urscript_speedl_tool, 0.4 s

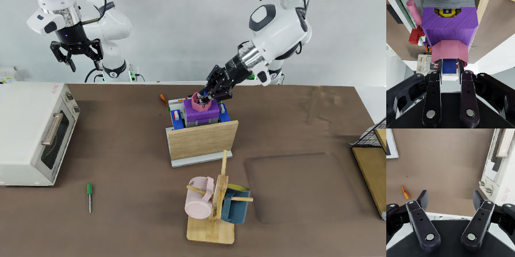R -341 540 624, 0 100 0, -99 0 -13, 72. L 50 578 546, -70 70 -14, 19 -1 -98, 28. Camera 884, 2 81 58, 100 -2 0

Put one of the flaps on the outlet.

speedl(in_tool([0.000, 0.000, 0.000, 0.00, 0.00, 0.00]), a=5) # right
rq_move(46) # right
speedl(in_tool([-0.001, -0.001, 0.000, 0.00, 0.00, 0.00]), a=5) # left
rq_move(174) # left
